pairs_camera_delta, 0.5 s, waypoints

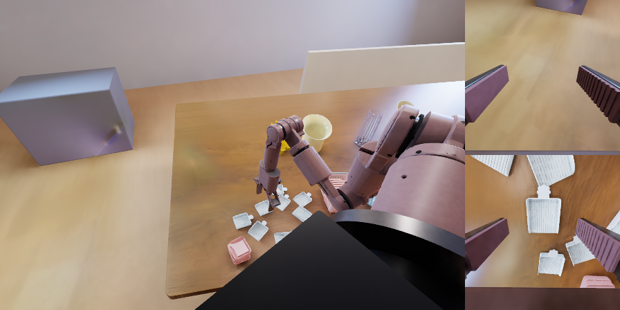R 126 182 864, 1 74 67, 41 61 -68, 81. L -694 445 589, -44 10 89, 81 -38 44, 81. Base. Head -37 41. Camera 753, 0 -75 -66

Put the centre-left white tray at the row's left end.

R: position x=+3 y=+5 z=+4 rotation rx=+0.0 ry=+0.2 rz=+0.2 grip=-7 | L: position x=+0 y=+0 z=+0 | head pan=+0.1 tilt=+0.0
